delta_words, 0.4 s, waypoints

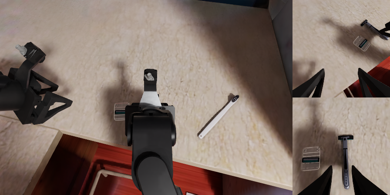R 5 409 230, -1 75 66, 100 2 0, 34. L -201 349 242, 49 72 49, 70 0 -71, 59. Camera 456, 0 83 56, 100 1 0

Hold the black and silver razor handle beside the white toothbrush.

R right 4 down 3 tipright 1 close 1 L left 1 up 5 away 3 tipaway 1 tipright 1 open 1
